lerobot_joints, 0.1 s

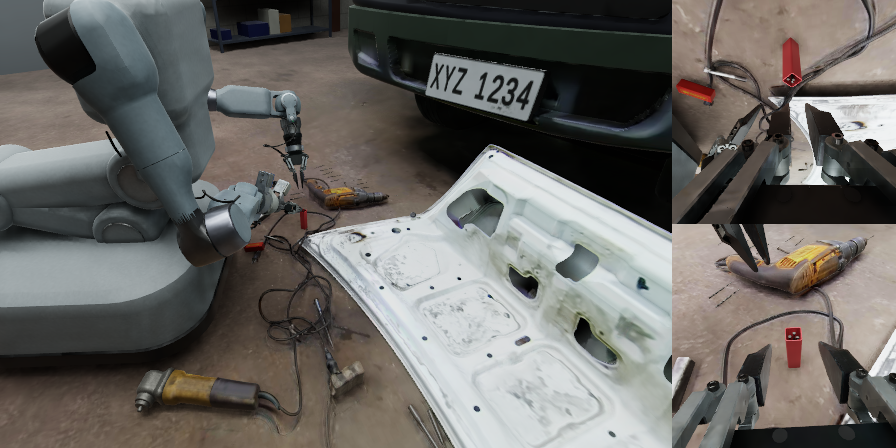R joints -39 78 -69 84 40 -9 31, 248 259 119, 43 69 -58, 85 -53 -1, 43. L joints 86 -54 -50 -93 -162 6 -83, 264 343 159, 11 -52 -85, 98 21 0, 14. Camera 338 -831 829, 4 81 -58, 100 -5 0
{"right_j1.pos": -39.3, "right_j2.pos": 78.1, "right_j3.pos": -68.6, "right_j4.pos": 83.8, "right_j5.pos": 40.3, "right_j6.pos": -9.1, "right_j7.pos": 30.6, "right_grip.pos": 43, "left_j1.pos": 85.6, "left_j2.pos": -54.2, "left_j3.pos": -49.8, "left_j4.pos": -93.3, "left_j5.pos": -161.7, "left_j6.pos": 6.3, "left_j7.pos": -82.7, "left_grip.pos": 14}

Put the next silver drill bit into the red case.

{"right_j1.pos": -39.3, "right_j2.pos": 77.6, "right_j3.pos": -68.5, "right_j4.pos": 85.0, "right_j5.pos": 40.3, "right_j6.pos": -9.6, "right_j7.pos": 31.2, "right_grip.pos": 43, "left_j1.pos": 86.0, "left_j2.pos": -53.9, "left_j3.pos": -50.3, "left_j4.pos": -93.5, "left_j5.pos": -162.0, "left_j6.pos": 6.4, "left_j7.pos": -82.9, "left_grip.pos": 14}
